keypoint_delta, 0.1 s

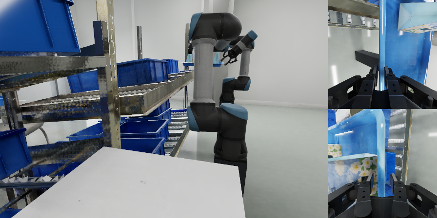R 496 51 1661, -66 72 20, 69 69 -21, 32. L 288 54 1584, 19 74 65, 21 -68 70, 12. Camera 346, 0 26 96, 100 0 0

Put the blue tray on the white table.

R524474493502503499496497501 L493500479496508492501492508
